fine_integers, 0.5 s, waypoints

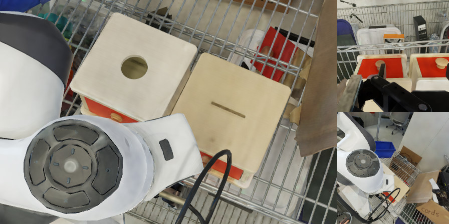R 482 -124 163, 26 2 -97, -1 100 2, 88. Camera 328 -244 888, 32 16 -93, 46 -89 0
48240,-12440,16348,-128,28829,273,8817

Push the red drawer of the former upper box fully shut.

48171,-12464,16512,9,28809,485,8795
